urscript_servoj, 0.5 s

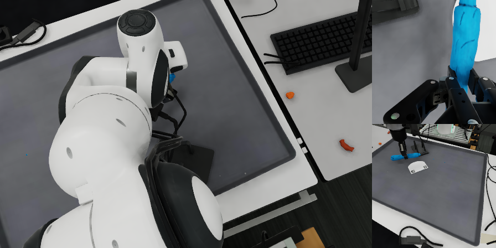R joints 40 28 -44 -123 29 140 26, 562 -45 62, -1 -1 -100, 77 63 -1, 21. Camera 153 27 1006, 31 -12 -94, -37 -93 0
servoj([0.6905, 0.4928, -0.7710, -2.1398, 0.5015, 2.4385, 0.4485])
rq_move(194)

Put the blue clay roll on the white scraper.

servoj([0.7001, 0.4782, -0.6467, -2.2174, 0.5003, 2.5624, 0.2897])
rq_move(254)
